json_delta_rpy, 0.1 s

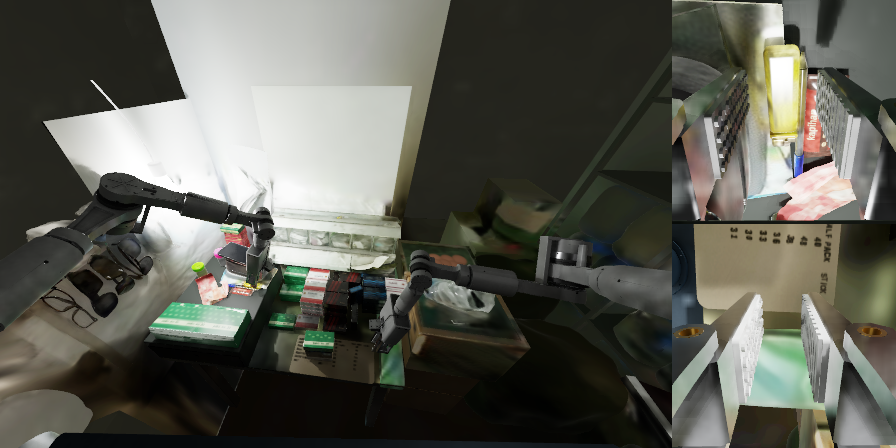R 387 -122 95, 1 21 -98, 100 -6 0, 20. L 588 311 155, 5 28 -96, -98 18 0, 35. Base. Camera 55 -2 804, 81 2 -58, 2 -100 0

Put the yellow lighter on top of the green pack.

{"right": {"grip": 0.26}, "left": {"position": {"x": -0.6, "y": -2.0, "z": 0.5}, "rotation": {"roll": 1.6, "pitch": -0.4, "yaw": 0.4}, "grip": 0.45}}
